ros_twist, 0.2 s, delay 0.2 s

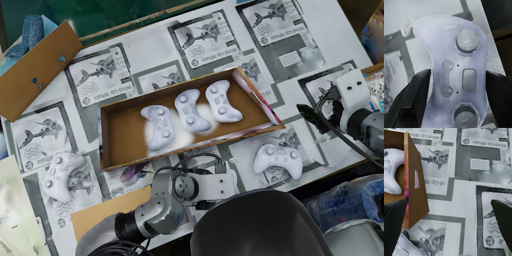R 255 -269 173, 73 13 -67, 15 -99 -2, 80. L 150 -7 59, -13 -50 -86, -96 27 -1, 52. Camera 113 56 771, 26 -9 -96, -30 -95 0

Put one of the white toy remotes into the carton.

right_twist: {linear: {x: 0.000, y: 0.000, z: 0.000}, angular: {x: 0.00, y: 0.00, z: 0.00}}
right_gripper: {position: 0.082}
left_twist: {linear: {x: 0.022, y: 0.048, z: 0.117}, angular: {x: -0.60, y: -0.63, z: -0.41}}
left_gripper: {position: 0.011}
